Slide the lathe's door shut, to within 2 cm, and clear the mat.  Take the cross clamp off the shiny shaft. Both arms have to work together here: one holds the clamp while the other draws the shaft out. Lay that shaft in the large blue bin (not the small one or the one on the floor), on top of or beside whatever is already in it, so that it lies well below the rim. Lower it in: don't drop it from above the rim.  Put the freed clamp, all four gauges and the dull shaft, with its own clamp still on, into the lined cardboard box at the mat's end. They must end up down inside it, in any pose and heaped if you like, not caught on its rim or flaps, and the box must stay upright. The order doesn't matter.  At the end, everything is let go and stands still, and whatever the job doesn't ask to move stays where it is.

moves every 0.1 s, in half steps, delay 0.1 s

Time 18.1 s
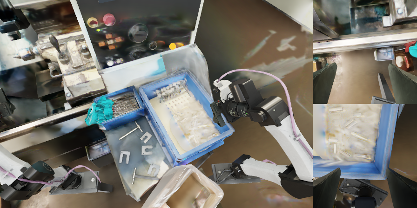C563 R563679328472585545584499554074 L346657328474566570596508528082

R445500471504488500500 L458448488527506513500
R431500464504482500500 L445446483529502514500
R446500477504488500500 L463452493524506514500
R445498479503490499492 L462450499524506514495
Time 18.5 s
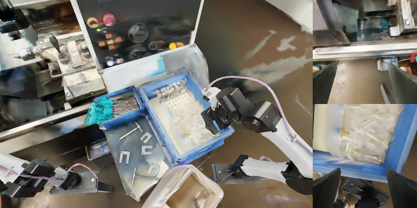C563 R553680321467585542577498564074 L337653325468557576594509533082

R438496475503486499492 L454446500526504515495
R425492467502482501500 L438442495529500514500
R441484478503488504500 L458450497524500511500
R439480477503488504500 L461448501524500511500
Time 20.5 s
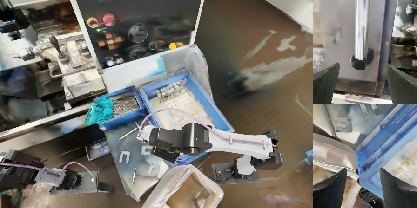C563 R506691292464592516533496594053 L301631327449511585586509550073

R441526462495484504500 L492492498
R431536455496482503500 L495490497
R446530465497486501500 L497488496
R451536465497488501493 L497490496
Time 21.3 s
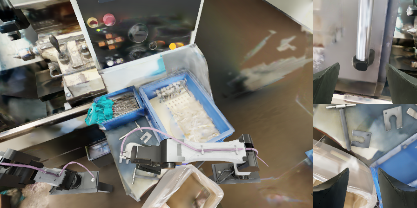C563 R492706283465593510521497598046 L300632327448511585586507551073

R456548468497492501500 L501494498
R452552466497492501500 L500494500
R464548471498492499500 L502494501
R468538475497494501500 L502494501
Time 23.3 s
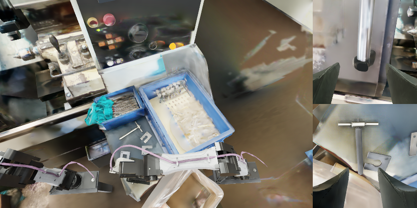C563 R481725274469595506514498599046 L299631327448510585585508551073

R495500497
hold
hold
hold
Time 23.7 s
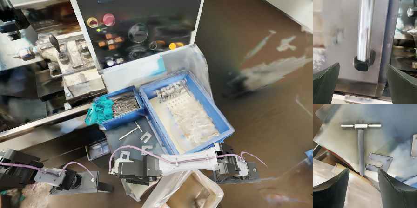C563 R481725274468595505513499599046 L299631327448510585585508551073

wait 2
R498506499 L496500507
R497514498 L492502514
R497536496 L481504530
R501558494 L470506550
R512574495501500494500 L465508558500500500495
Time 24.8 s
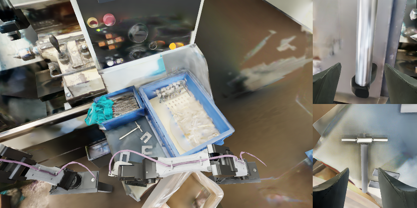C563 R477735273464593505513500599046 L293632338448510585586509551068

R521538500500500491500 L486498524
R521538500502500492500 L487502523
R522538501501500494500 L488506521
R522536501501500494500 L488504521
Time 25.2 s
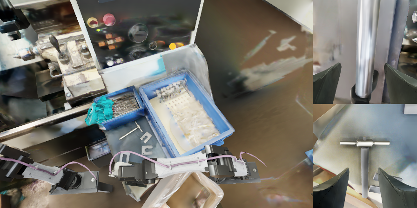C563 R477738272464593505513500599046 L291632341447510585585510552068

R525530500500500491500 L493504517
R522528501500500491500 L493504517
R521530500500500491500 L492504518
R521528500502500492500 L493504517
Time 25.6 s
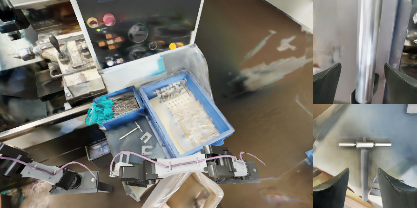C563 R477740272464593505513500599046 L289632343447510584585510552068

R521524500501500494500 L498506512
R520520502501500494500 L500504509
R522518501499500493500 L501502507
R521518503499500493500 L501502507501502498460
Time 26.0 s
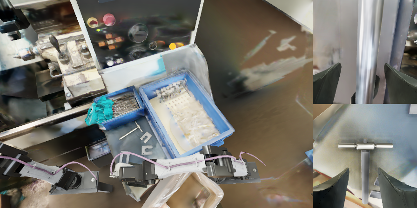C563 R477741272465593505513500599046 L289632344447510584585510552068

R521518503501500494500 L501502507501502498460
R517512503 L501502507499502497460
R511506501 L495504502499498497470
R511506501 L492502498501496498475
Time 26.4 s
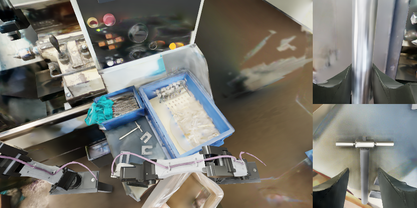C563 R478742272466594505513499599046 L290632345449510585586509550026

R509506500 L492502498501496498475
R509506500 L494504499501496498475
R509506500500500496460 L492504498
R509506500500500496460 L494504499
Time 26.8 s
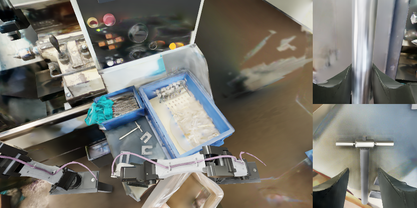C563 R478742272466594505513499599037 L290632345449510585586509550026

R507504499500500496473 L494504499
R504504497497500496488 L494504499
R504504497497500496488 L494504499
R502504497499500497488 L494504499
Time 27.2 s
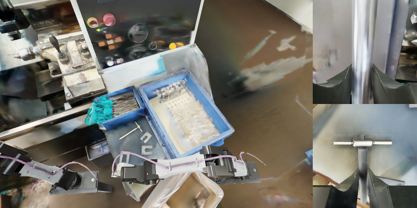C563 R479742273466594506513498599013 L290632345449510585586509550026

R504504497 L494504499
R504504497 L494504499
R502504497 L494504499
R501502498 L494504499
R499502497 L494504499
L494504499
L494504499
R497502498 L494504499
L494504499
L494504499
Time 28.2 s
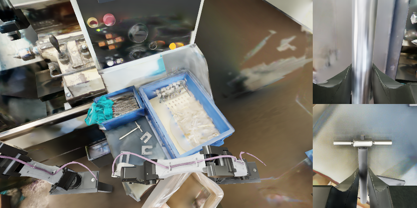C563 R479742273467594506513498599013 L290632345449510585586509550026

L494504499
L494504499
L494504499
L494504499
R498500499 L498504499
R495496497 L502504501
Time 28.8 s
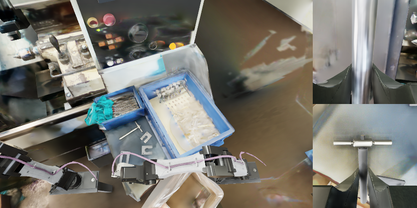C563 R479742273467594506513498599013 L290632345449510585586509550026

R488486498 L513504505
R478476499 L525506512502498497490
R473458499 L545506518
R471438498499500506490 L563508526
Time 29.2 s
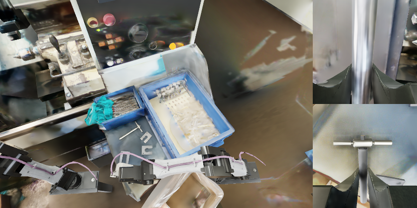C563 R479742273471596506513498599013 L289632345448509585585510552026

R479410497498496512490 L590510536500504491490
R480384495499494518490 L616510547502510488490
R475392500501494523490 L610508545503516486490
R485378494501486531490 L623510550505522482490
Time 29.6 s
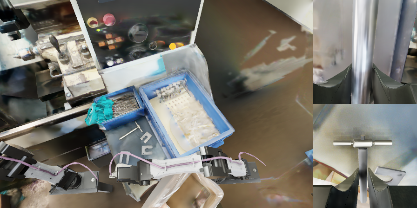C563 R481739271478597504512499599013 L293632347440508580580515558026

R501364489499476534490 L630510554505522482490
R510354487501474535490 L625510551505522482490
R516354484500470537490 L628510553507522483490
R529366482499468534490 L633510556507522483490
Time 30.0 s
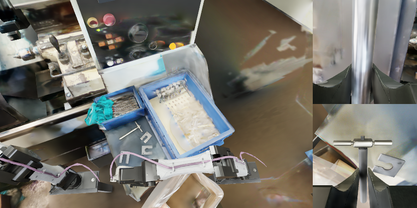C563 R484729268472596500504501600013 L305633352441510580581514557026

R538376482500466530490 L638510557507522483490
R519396490501474528490 L613508547509522484490
R526402487501474528490 L613508547509524484490
R544412483501472528490 L617508549509522484490
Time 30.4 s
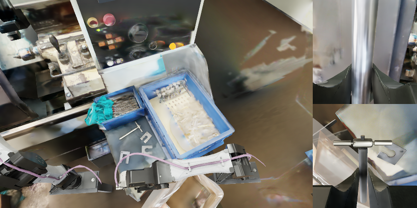C563 R490719264467594494490503599013 L318634357443511581582514555026

R555408476500466530490 L621508549509520484490
R533410482500474530490 L601506540509520484490
R534420480499474531490 L608506544509520484490
R548438476500474530490 L613508547509522484490
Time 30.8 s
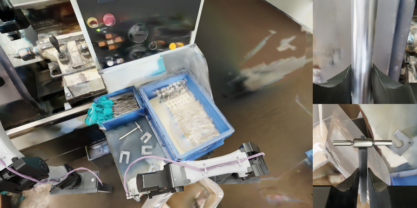C563 R498714260464593488476503597013 L328634362444512582583513554026

R568446469501470528490 L620508549511520485490
R542440478498476529490 L601506540511520485490
R539444479498478529490 L605506542509522484490
R545456477498476529490 L610508545509522484490
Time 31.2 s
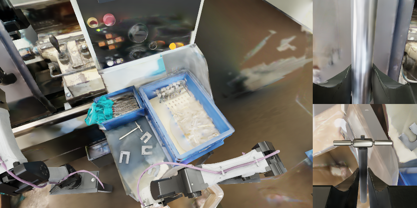C563 R509713255462591482464503593013 L339635366446512583584513553026

R563466469499472527490 L615508548511520485490
R542460478497480526490 L597506540510520487490
R539464480496480528490 L603506541510520487490
R542474478495478529490 L608506544511522485490
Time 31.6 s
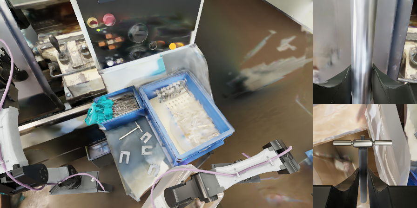C563 R519714249462589477453502588013 L350636371447513584585512552026

R560484471496472528490 L612508546508520486490
R539474480497480526490 L593506538508520486490
R519494490494482527490 L597506540508520486490
R506516497493484528490 L605506542508520486490
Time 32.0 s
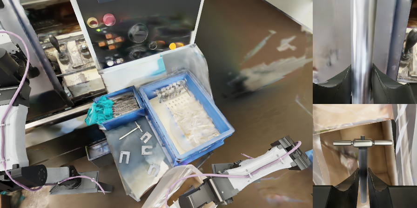C563 R528717245460587471442501582013 L361636376448512585586511551026

R516538500495480525490 L610506545508518486490
R512516500497484521490 L591504537508518486490
R501514503497486521490 L597506540508520486490
R487516502494486524490 L603506541506520485490
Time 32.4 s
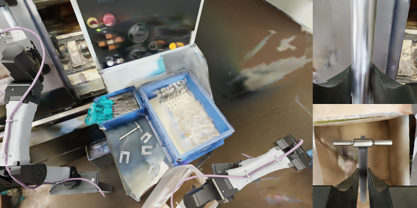C563 R532728245460585467437500577013 L372636380450512586586510549026

R489532508494486522490 L608506544505518487490
R492516509497490517490 L590504536505518487490
R493522512500494512490 L595504539505518487490
R490530510500494512490 L603506541505520487490
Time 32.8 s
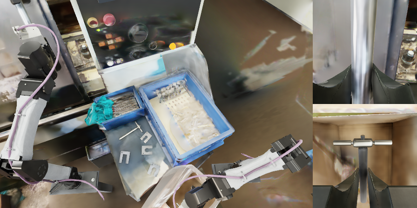C563 R533736245459583463432499573013 L383637385451512586587509548026

R489532512501496510490 L595504539505518487490
R497544517503496504490 L597504540507518488490
R496548516503498504490 L599506540507518488490
R495532513 L583504532505518487490
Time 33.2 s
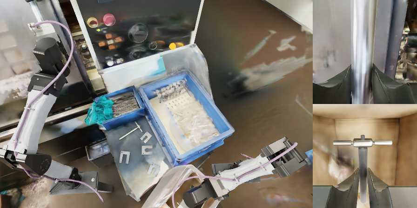C563 R535746246462585464430500572013 L393638389451512587587509548026

R498530512503500502490 L575504530505520487490
R490522510503500506490 L565504527505520487490
R488524509503500506490 L558504523504518489490
R488514509502500508490 L549502518504516489490
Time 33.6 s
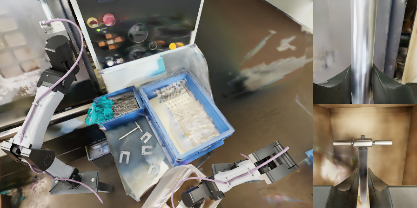C563 R537755247468588466430502572013 L401638392453511588588507546026

R484508507502500508490 L543502517504516489490
R480502507501500510490 L540502515504516489490
R480502507501500510490 L538502514504516489490
R480498507500500512490 L538502514504516489490
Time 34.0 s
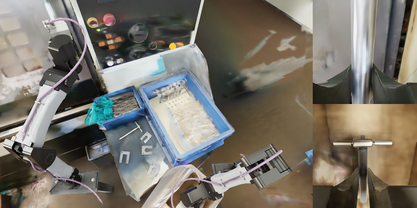C563 R539760248471590467430504572013 L402638393453511588588507546026

R480498507500500512490 L540502515504516489490
R480492507500500512490 L540502515504516489490
R478494506500500512490 L538502514504516489490
R478494506500500512490 L536502513504516489490
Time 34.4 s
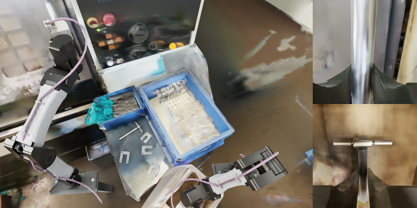C563 R540763248473591468430505572013 L403638393453511588588507546026

R478492506499500513490 L534502512504516489490
R478486506499500513490 L534502512504516489490
R475482504499500513490 L534502512503516490490
R473482503498500515490 L532502513503514490490
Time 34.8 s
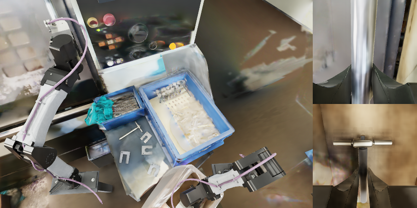C563 R540764248474591468430505572013 L403638393454511588589507546026

R473482503498500515490 L530502512503514490490
R475482504499500513490 L526502510504512493490
R475482504499500513490 L521502507503510495490
R480482503500498512515 L511502504501506498490
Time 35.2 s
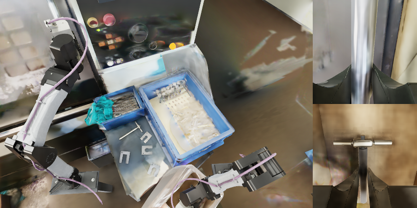C563 R540764249472591468430504572013 L405638394457512590590504543026

R484484500500500509515 L511502504
R492490502502500505512 L511502504
R498500503 L511502504
L511502504
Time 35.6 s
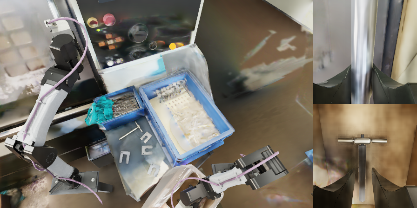C563 R537762248468589467430501571026 L406638394457512590590504543026

L511502504
L511502504
L511502504
L511502504
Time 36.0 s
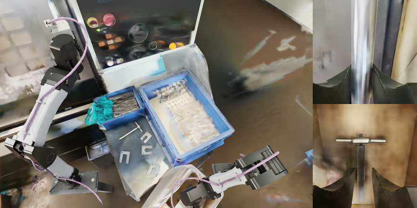C563 R537762249468589468430500571026 L406638394457512590590504543026

L511502504
L511502504
L511502504
L511502504
L511502504
L511502504
L511502504
L511502504
L511502504
L511502504
R502496501 L512500500
R502490501 L512500495
R499474497499500502500 L510500490501506498514
R490456494496500507500 L512498484501506498510
R475430488491500516500 L513498477501506498519
R466416483489500519500 L505500466495502509509
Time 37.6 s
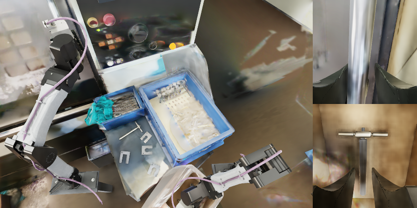C563 R539760250469590469430501571026 L407638395459511590591497542039

R459404479487500523500 L508500452493502512505
R452396475486500524500 L507500438491500516500
R455408477487500523500 L507498438490500517500
R458406477488500521500 L513496427490500517500
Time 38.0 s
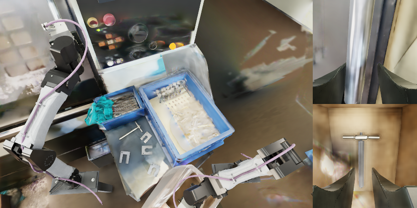C563 R536748248462586466430497571026 L409638393460511591591493541047

R464402478491498516500 L516496417489502519500
R464406478491498516500 L517494416489502519500
R458398477492498514507 L517496416488508521500
R463398480495496509507 L507504417484512525500
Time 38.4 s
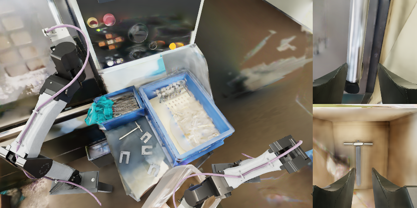C563 R532737247458584464430496571028 L415635384464511593592492537046

R463392477495494509500 L480512418481506530500
R451390484498492508509 L463510427480506535500
R447394493499490506509 L452504434483508539500
R442402497500486504505 L445506442482510540500
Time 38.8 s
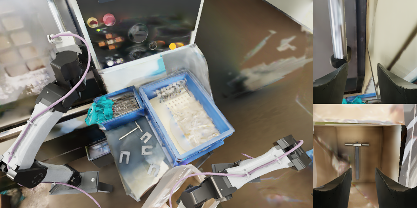C563 R528723246460585465429496570039 L423636376478515596597494523045

R435426514499486502508 L446510445482512545500
R428442526498484503508 L447514447481512547500
R423454535498482503505 L446516449483512548500
R448466519497482505500 L440512460487504543500
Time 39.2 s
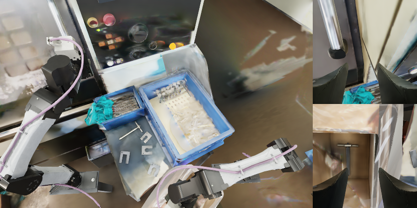C563 R518713250463586466427496568049 L425637369493521597600500507045

R447470521494480506509 L442512456490504543500
R445472529495478504508 L445520451487508543500
R426472541495478504505 L446524445486510545500
R445476524495482504500 L444516457492504543500
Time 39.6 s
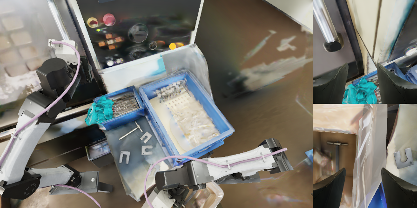C563 R510711257467587464423497564057 L427639364504527596600505495045

R450488527494478506508 L448520453494506543500
R453496535495476504508 L454530447491508545500
R440504549495474504505 L458538435490512547500
R455500532497478505500 L456524452496508544500
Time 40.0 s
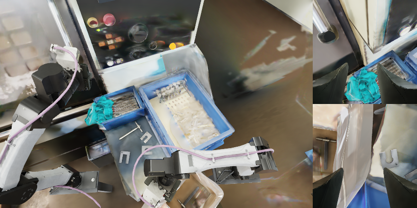C563 R502712264471588462419499559065 L428641358513532594598509483045

R462508531496476507506 L461528446496510544500
R466516536494474506506 L469540437495514545500
R462526543494474503500 L475548431495516545500
R469530540494476503500 L475546431498516545500
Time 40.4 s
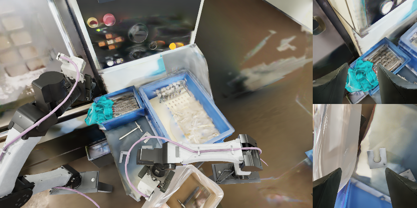C563 R497717272476588459414500551071 L433646349524538589595512470045

R474524529494476506500 L475546431498516545500
R478518522494478506500 L476552432498516545500
R480506512494484506500 L464540454502508542500
R483502506494488506500 L464540457504508541500
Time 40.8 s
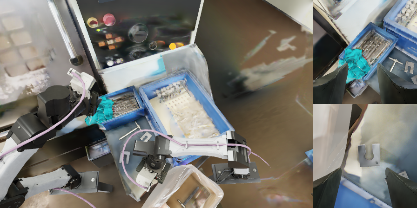C563 R494723279481588457410502544071 L439652337535545582588515454045

R485496503494490506500 L466544454504512541500
R485496506494492506500 L472552443503516543500
R486494504495494504500 L459538466508506539500
R488492500495496504500 L460536469511506538500
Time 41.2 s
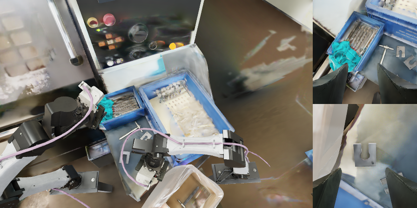C563 R493725281482588456408501540071 L445657326544552573579517441045

R489490496495496504500 L463542463509508537500
R490488494495496504500 L469550453508512539500
R491488495494498503500 L458536477513504535500
R490488494494498503500 L459536479513506535500
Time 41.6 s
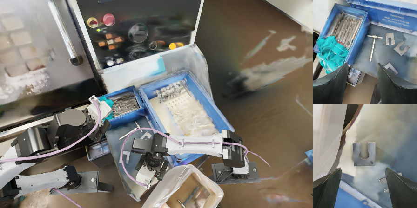C563 R493725281482588456408500539071 L450663316550558564569517430045

R493492496494498503500 L460540473513510535500
R497496498 L466544463512516536500
L467544461513516535500
L467544461513518535500
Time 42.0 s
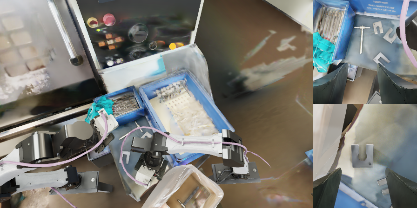C563 R492724280481587454408500538071 L453668305554565553558516421045

L466542467514516533500
L466540470515518531500
L470542467515522531500
L471542474517522530500
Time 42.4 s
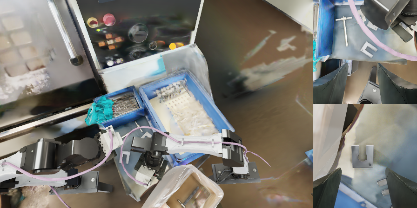C563 R492724280481586453407500538071 L455673292557572540545514412045

L470544472516524529500
L469544469515526531500
L470540476515524527500
L469538473515526527500
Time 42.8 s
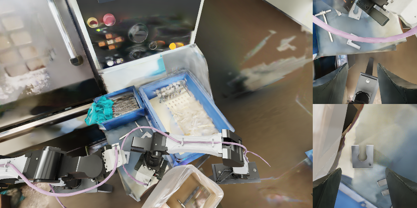C563 R492724280481586453407500538071 L455678279556578527530511405045

L466536470516530525500
L469534478517528523500
L467532477516530520500
L465534473515532522500
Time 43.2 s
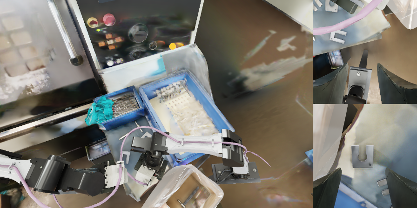C563 R492724280481586453407500538071 L455682267554584512515505401045

L466530483516530520500
L467528486517530519500
L467524489517528514500
L468520491516528512500
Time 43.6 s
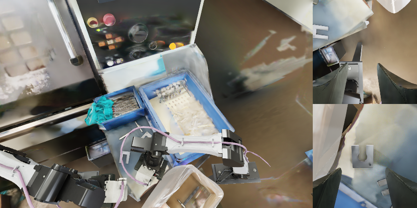C563 R492724280481586453407500538071 L452685255547588499500499400045

L475518509520522509500
L477516517522520506500
L480514523523520504500
L481512526524518502500
